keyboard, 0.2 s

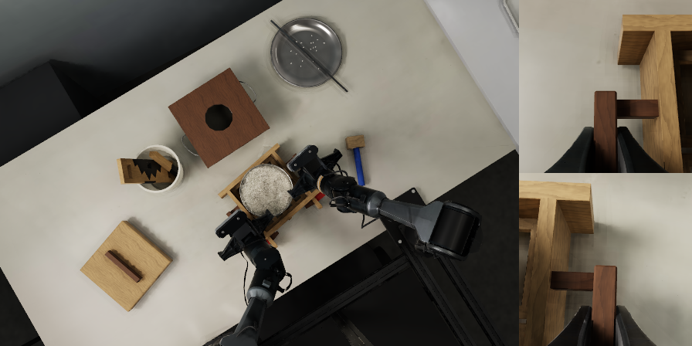R 119 1271 147, -35 85 39, 75 0 66, 12. L -54 1270 -2, -38 82 43, 75 0 66, 12. Camera 1331, 0 100 10, 100 0 0

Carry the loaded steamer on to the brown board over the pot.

R> a2 r10 w4 i1 j1 x12 L> a4 r13 w5 i1 j1 x12
